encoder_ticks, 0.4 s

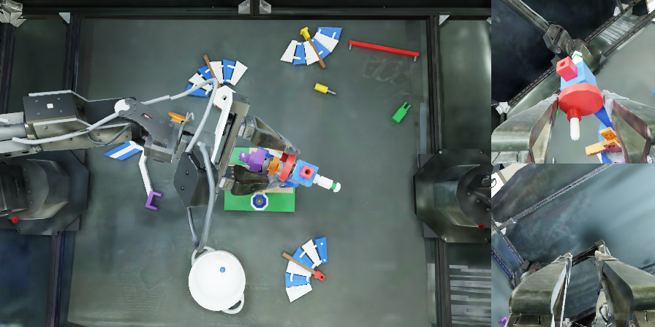R joints 49 -16 34 -122 47 61, -235 -86 388, -19 97 16, 45 -6 89, 20. L joints 17 -1 25 75 -32 -35, 39 -51 271, -25 -94 -23, -80 33 -50, 42. Camera 2 -4 694, 9 2 -100, 1 -100 -2
2608,1870,2430,666,2586,2741,20,2237,2036,2331,2901,1685,1653,42

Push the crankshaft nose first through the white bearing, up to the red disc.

2608,1870,2430,666,2586,2741,21,2223,2038,2324,2895,1698,1656,0
